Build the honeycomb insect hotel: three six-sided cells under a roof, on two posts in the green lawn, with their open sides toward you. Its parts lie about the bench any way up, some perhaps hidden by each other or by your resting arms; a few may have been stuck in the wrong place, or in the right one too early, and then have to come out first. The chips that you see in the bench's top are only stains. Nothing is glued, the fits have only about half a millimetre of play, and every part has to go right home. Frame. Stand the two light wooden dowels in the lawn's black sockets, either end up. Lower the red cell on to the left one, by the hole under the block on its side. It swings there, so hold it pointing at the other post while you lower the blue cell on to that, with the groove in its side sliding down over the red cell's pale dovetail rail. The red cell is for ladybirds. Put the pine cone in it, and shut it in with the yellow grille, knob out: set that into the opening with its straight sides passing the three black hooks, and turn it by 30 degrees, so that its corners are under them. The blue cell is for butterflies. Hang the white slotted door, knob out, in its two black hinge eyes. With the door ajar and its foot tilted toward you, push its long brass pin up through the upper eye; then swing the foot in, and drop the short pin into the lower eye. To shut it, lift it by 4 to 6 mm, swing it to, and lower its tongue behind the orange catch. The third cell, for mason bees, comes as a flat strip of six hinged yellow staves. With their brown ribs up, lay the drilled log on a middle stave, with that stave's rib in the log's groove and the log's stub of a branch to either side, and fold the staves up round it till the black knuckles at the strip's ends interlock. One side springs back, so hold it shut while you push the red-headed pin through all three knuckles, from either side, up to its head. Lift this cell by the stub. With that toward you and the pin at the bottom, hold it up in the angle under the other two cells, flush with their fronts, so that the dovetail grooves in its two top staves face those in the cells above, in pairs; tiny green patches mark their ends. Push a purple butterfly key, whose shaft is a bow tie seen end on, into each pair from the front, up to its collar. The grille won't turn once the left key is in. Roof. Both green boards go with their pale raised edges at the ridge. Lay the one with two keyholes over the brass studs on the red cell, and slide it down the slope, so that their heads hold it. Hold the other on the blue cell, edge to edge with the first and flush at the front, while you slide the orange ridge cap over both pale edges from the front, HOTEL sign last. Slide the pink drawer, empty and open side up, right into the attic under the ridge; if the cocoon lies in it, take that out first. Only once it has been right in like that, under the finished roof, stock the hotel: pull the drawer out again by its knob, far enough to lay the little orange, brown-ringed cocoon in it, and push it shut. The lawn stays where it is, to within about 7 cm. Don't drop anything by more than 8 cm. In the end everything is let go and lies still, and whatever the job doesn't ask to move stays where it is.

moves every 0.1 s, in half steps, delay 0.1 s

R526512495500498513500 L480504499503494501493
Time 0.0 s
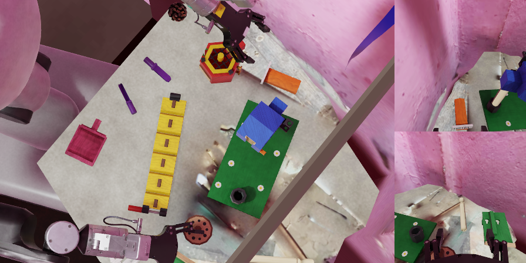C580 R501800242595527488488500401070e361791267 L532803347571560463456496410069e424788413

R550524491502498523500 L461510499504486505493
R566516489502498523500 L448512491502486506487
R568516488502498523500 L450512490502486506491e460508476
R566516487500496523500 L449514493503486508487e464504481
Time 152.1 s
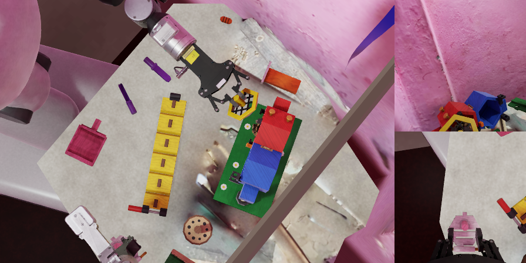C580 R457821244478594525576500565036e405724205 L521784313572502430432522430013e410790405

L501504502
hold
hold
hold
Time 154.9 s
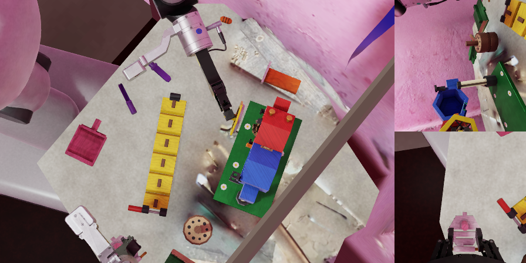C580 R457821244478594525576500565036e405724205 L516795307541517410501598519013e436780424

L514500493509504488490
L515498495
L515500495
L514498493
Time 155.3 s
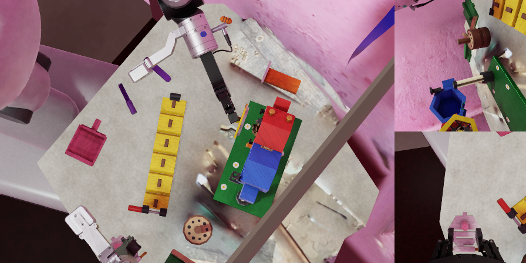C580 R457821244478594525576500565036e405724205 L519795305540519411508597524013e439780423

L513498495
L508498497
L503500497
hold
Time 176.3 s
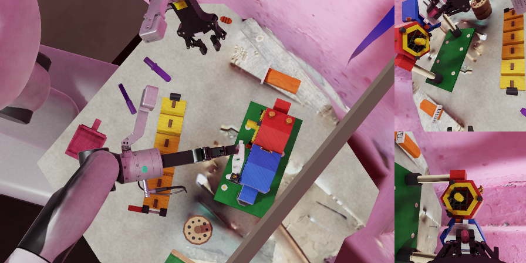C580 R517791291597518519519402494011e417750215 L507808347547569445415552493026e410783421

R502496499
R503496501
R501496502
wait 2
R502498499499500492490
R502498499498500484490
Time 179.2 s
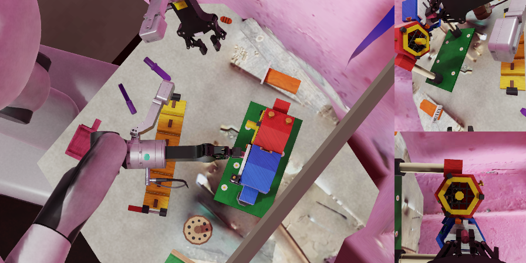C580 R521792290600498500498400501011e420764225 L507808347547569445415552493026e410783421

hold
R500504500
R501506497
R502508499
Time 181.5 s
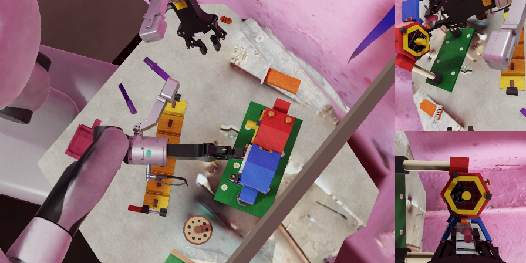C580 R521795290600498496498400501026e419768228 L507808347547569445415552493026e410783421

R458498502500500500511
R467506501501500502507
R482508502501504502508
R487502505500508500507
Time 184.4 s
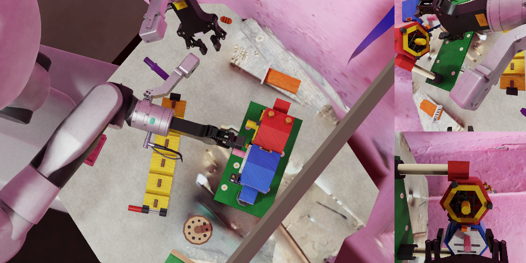C580 R522795294596501472501400498068e406791255 L507808347547569445415552493026e410783421

R530492494e493512534
R513504495
R513502495502502499500
R516500497e494506525
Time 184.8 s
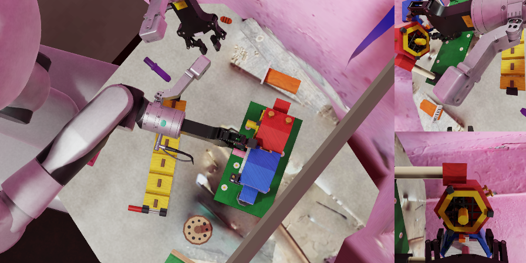C580 R527794293596500471500400498068e405792260 L507808347547569445415552493026e410783421

R516498497e492508526
R511504496
R513502495
R516498497
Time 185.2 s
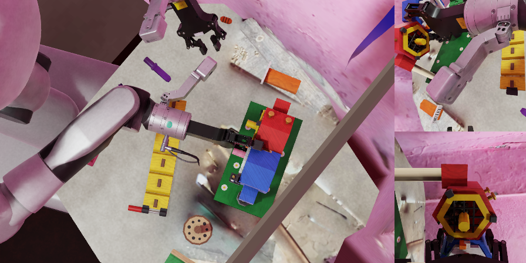C580 R530795292596500471500400497068e405793263 L507808347547569445415552493026e410783421

R514494497e498504518
R506494500e493504517
hold
R500500500500500500477
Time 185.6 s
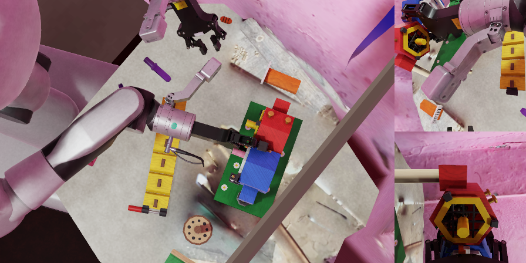C580 R532794292596500471499400497068e405794265 L507808347547569445415552493026e410783421

R500498500500500500477
R500500500500500500485
R501504502501500502491
R500504500501500502491
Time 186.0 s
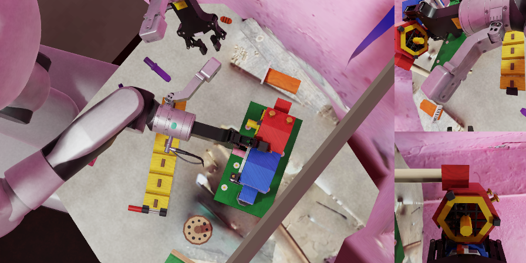C580 R532794292596499471499400498055e404794265 L507808347547569445415552493026e410783421

R500502500500500500491
hold
hold
hold
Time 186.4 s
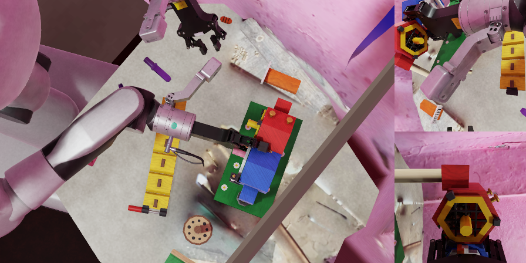C580 R532794292596499471499400498055e405794265 L507808347547569445415552493026e410783421

hold
R500504500499500503490
R500504500
R500504500497500503490
hold
Re491504512
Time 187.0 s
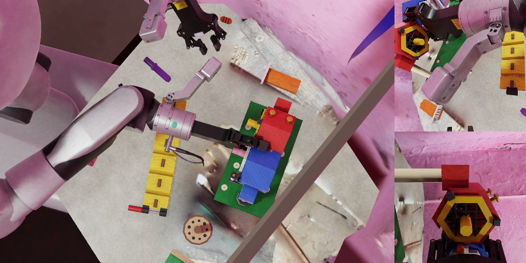C580 R532794292596500471500400499055e405793265 L507808347547569445415552493026e410783421

Re490504514
hold
hold
hold
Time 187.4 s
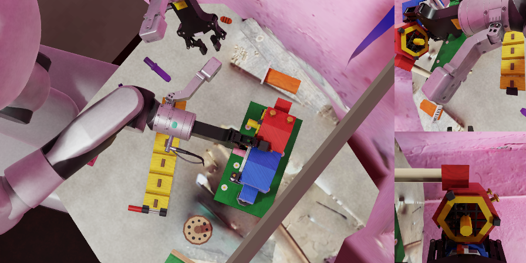C580 R532794292596501471500400499055e404794266 L507808347547569445415552493026e410783421

hold
R499502498499500503514
R499502498499500503511
R499498498498500501507
R500494500
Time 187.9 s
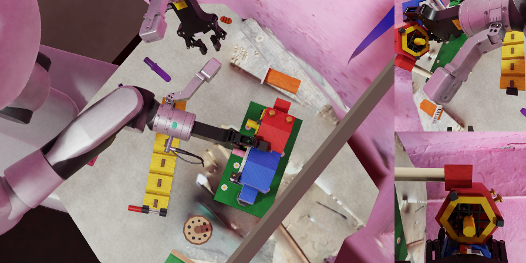C580 R532795292596502471502400499065e404794266 L507808347547569445415552493026e410783421

R500494500
R500496500
R481496507
R467496510
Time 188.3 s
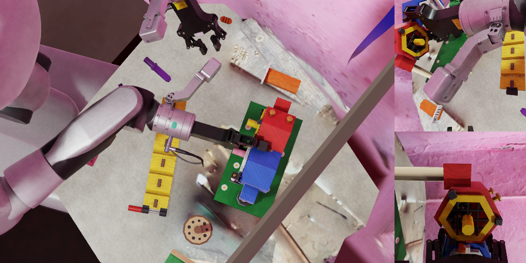C580 R532794292596502471502400500065e403794266 L507808347547569445415552493026e410783421

R464502513
R479502507e473506514
R482502509e473506518
R479504507
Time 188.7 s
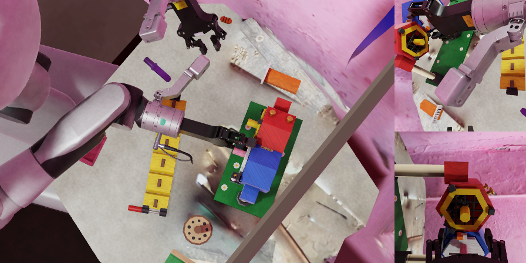C580 R526794294596501471501400500065e399795266 L507808347547569445415552493026e410783421

R481502507
R483500506
R485500505e479504514
R486500507e476504517
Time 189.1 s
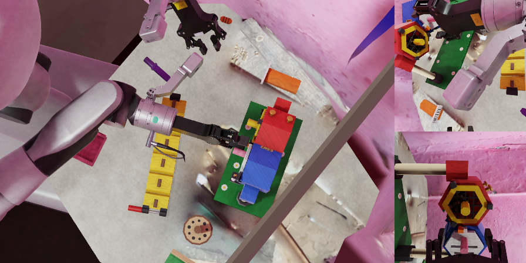C580 R523794295596501471501400500065e396795267 L507808347547569445415552493026e410783421

R485504505
R489502504
R494500502
hold
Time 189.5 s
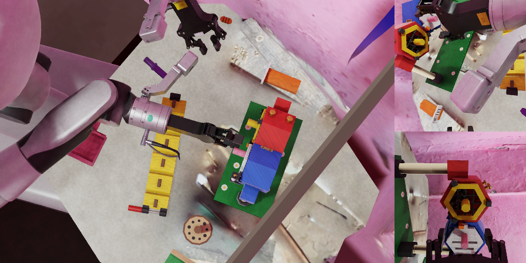C580 R520794295596502471502400499065e392796269 L507808347547569445415552493026e410783421

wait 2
R489504487516502498500
R480510473533502497500
R475514464537504497500
R473516461537504497500
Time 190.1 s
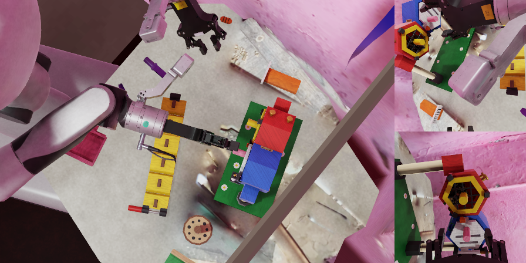C580 R518795292595505471500401484065e387796270 L507808347547569445415552493026e410783421

R473514461538504495500
R473516459537504497500
R471516461537504497494
R473514461537504495494e459492491
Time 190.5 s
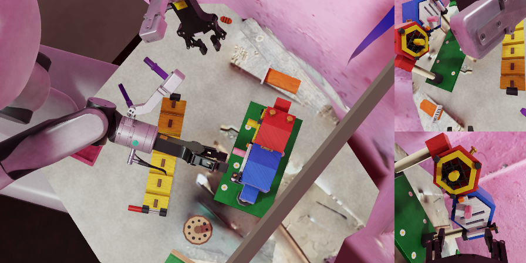C580 R513798285595510471497410457064e377795272 L507808347547569445415552493026e410783421

R473518459537504497490e461492486
R474512458537502495493
R473512459537504497490
R473516459537504497493
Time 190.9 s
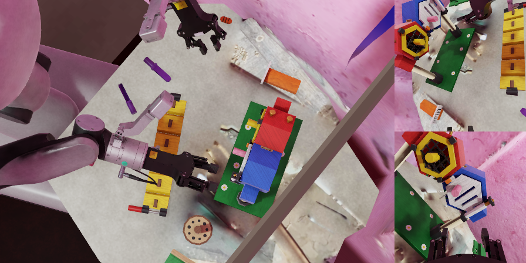C580 R508801278595516473494426433053e369794271 L507808347547569445415552493026e410783421

R473516461537504497490
R473516459537504497493e463486492
R473514461537504497491e466486489
R473514459535504496493
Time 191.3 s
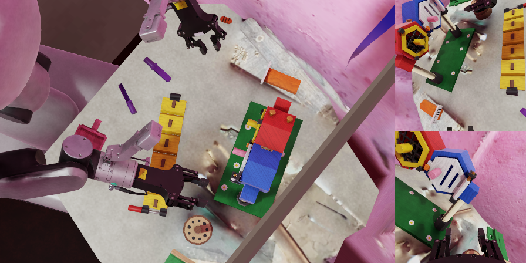C580 R503804270595521477491448415042e361791272 L507808347547569445415552493026e410783421

R473514461537502495494
R473516459537502497500
R474514463533504499500
R478512468527504499500
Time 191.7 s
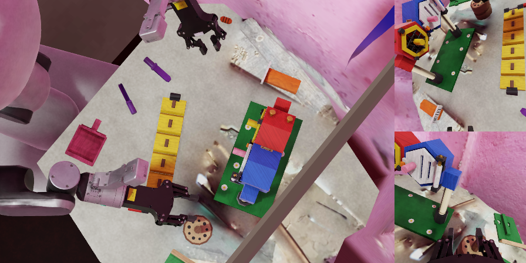C580 R498807263595524482489473404036e355788272 L507808347547569445415552493026e410783421

R482508474523504498500e485490493
R490504484512502498500e492494488
R493502487508500497500
R493506486511502500500
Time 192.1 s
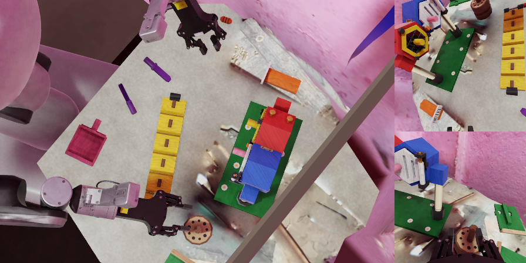C580 R495808259596525484487487402036e352787272 L507808347547569445415552493026e410783421

R490508484511502500500
R492504488512502498500
R491504486513502500500
R491506486513500500500
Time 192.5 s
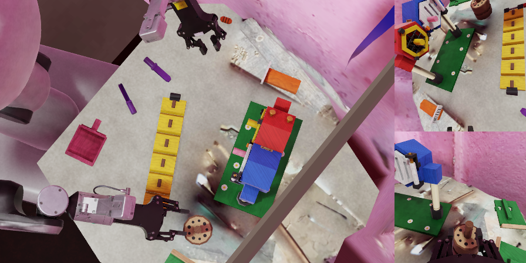C580 R493809257596526486486495401036e350786272 L507808347547569445415552493026e410783421

R494502489508500499500
R498502494
hold
hold
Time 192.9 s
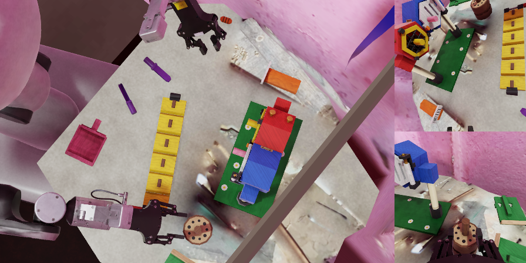C580 R492810255596526487486500401036e350786272 L507808347547569445415552493026e410783421

hold
R513514495
R523522492500502500500
R525516493
R523510494
R521506494
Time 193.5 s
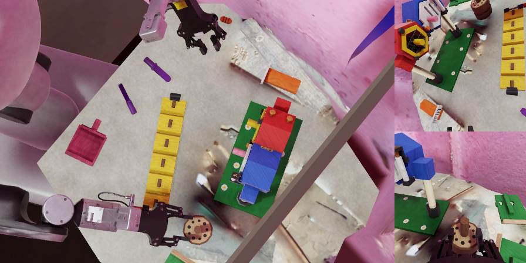C580 R496814254595527486486500401036e353788272 L507808347547569445415552493026e410783421

R520504497
R513500500e512504485
R513500500e509504484
R514500497
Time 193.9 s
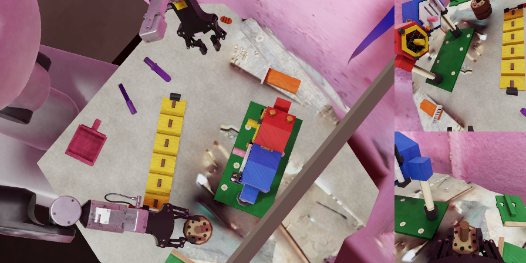C580 R499815253595527486485500401036e356789271 L507808347547569445415552493026e410783421

R516500497
R516500497
R510500499
R504498501
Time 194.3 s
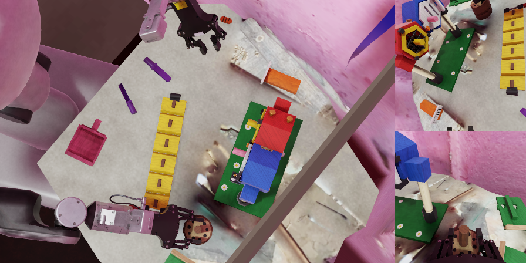C580 R501815253595527486486500401036e359790269 L507808347547569445415552493026e410783421

R503498501499500498464
R503498501499500498464
R502500499500500500477
R502500499500500500486
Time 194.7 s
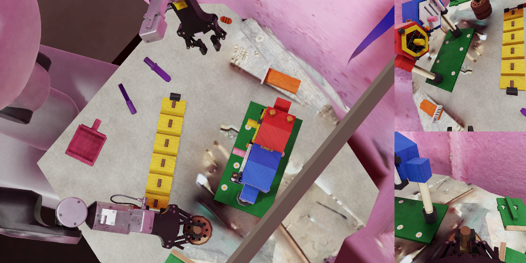C580 R501815253596526486486500401014e359790269 L507808347547569445415552493026e410783421

R500498500500500500486
R500498500500500500486
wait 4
R499476503499498498490
R498452505497496497490
R493460509489488498490
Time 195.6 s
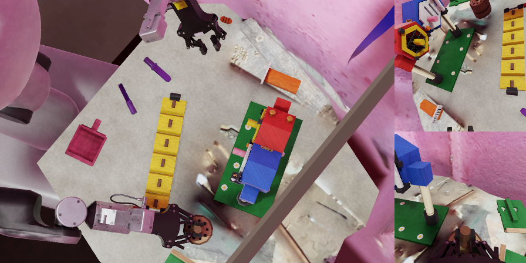C580 R501812253596526487487500401015e358790268 L507808347547569445415552493026e410783422

R489478512480482499490 Le509490518
R484496514476478498490 Le510488522
R484502521473474497490 L499502503
R482510521472474499490
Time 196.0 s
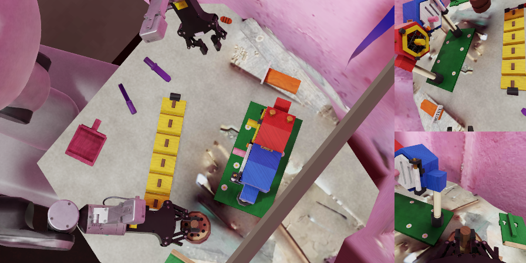C580 R499807256598522497500486401015e355787261 L507808347547569445415552493026e411782424

R482510521472474499490
R482510521472472499490
R481510519472472499490 Le509488518
R481508519471474497490 Le509488518
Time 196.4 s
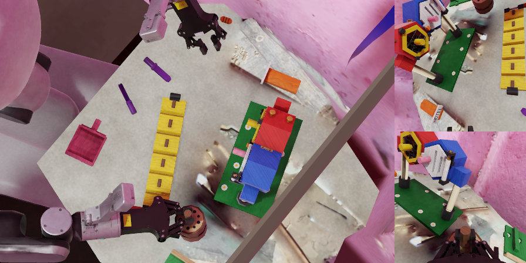C580 R496808261597521511518466408015e353783251 L507808347547569445415552492026e411782424

R482510521471474497490
R482510521472472499490
R481508519472472499490 L499500498
R483506517471474497490 L494506494503500501500
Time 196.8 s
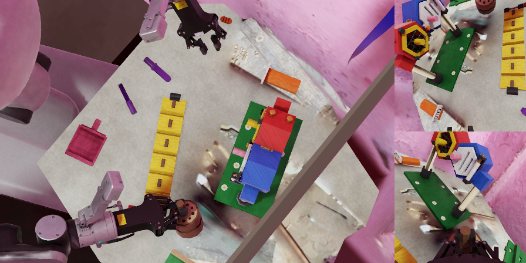C580 R493809265594523526534448421015e353778243 L507808347547569445415552493026e412781426

R485506518471474497490 L490510489506500500500
R485506518471474497490 L483516481510502499500
R485504518471474497490 L478520474513502500500
R483506519471472497490 L475522471513502500500
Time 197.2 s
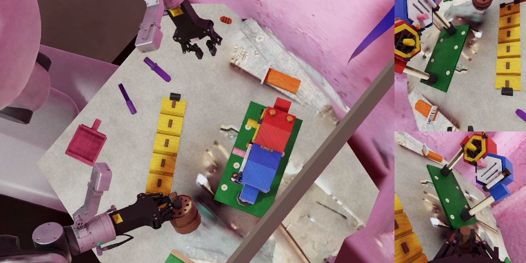C580 R489810269588527538546433441015e354774235 L504811345546572449415552496026e413781426

R484502521471472497490 L473522467515502499500
R485504518471474497490 L472524468515500499500
R486502520473474497490 L472524468515502499500
R485502518473474497490 L471524466513502502500e537504495
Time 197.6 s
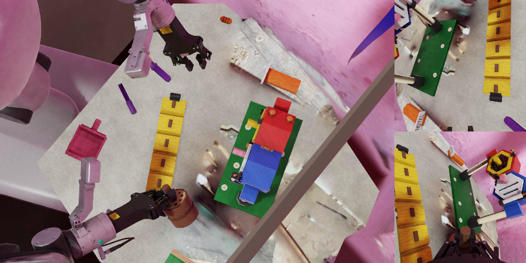C580 R486812274580535548554423466015e357769228 L499817339547578458415552501026e417782424

R485502518471472497490 L473524465513502500500e540506492
R485502518471472497490 L475526471515502499500
R487502517471474496490 L472528470515502501500
R487502517471474497490 L484516478508502499500
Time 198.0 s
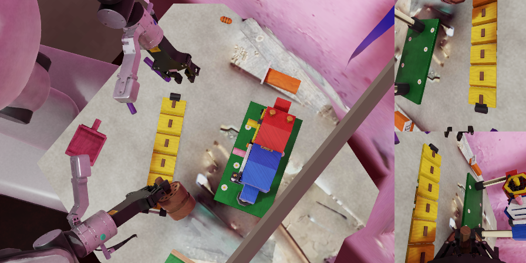C580 R482813277571544555556418494015e360766223 L493822333547582466415552507026e423783422

R486502520473474497490 L497504491
R487500517473474495490
R485502518473472497490
R487500517473472497490
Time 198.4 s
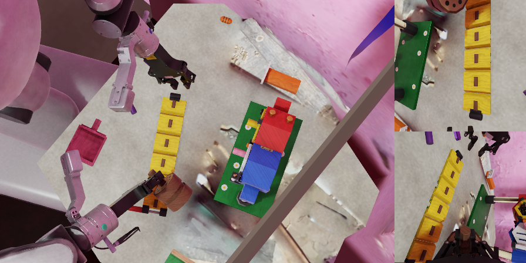C580 R479814282561554558553418521015e364763219 L491823331546582467415552509026e424784420

R489500517471474496490
R487500517471474496490
R488500519473474497490
R489500517473474497490
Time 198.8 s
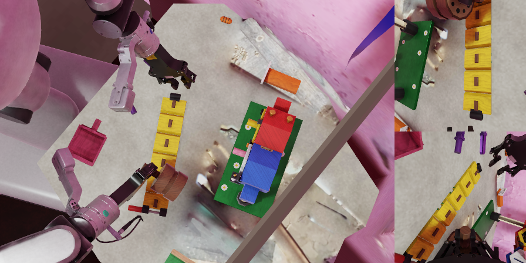C580 R475815285550565557545424547015e369763217 L491823331547582467415552509026e425784420

R490498519475474494490
R490498520475474494490
R488498521473474497490
R490498520473474497490
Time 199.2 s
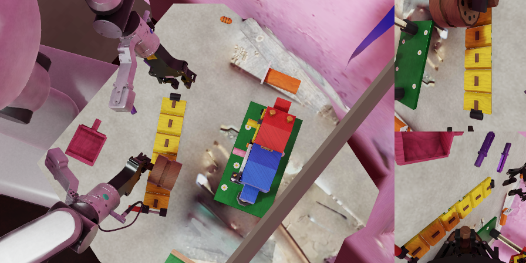C580 R472816289541575551533435569015e375765217 L492823331547582467415552509026e425784420

R490498520475474494490
R493506517479478495490
R494514513484484497490
R498510507491492499490
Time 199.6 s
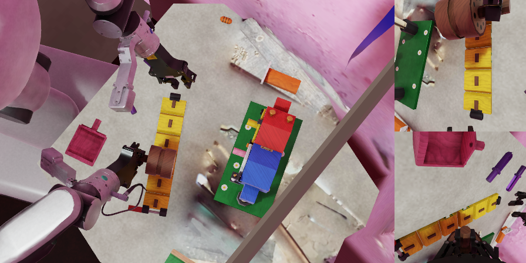C580 R469817292535583544518448583015e381768218 L492823331547582468415552509026e425784420

R501510504
R502514499
R500516500
R498518501
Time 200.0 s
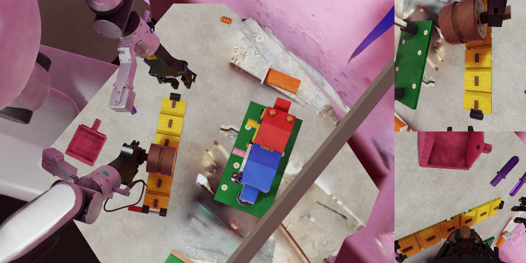C580 R469820293534584543516450585015e383769219 L492823331547582468415552509026e425784420

R498516501500498500490
R496516501
R498512501
R498506501
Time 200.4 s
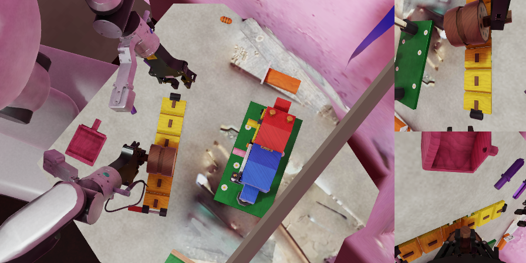C580 R469822293534584543515450585015e382769219 L492823331547582468415552509026e425784420

hold
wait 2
R500508500
R502512499
R500508500498500501490
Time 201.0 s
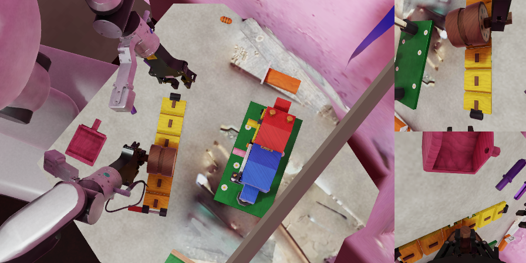C580 R469823293534584543515450585015e382770220 L492823331547582468415552509026e425784420

hold
R500506500
R502508499
R500512500
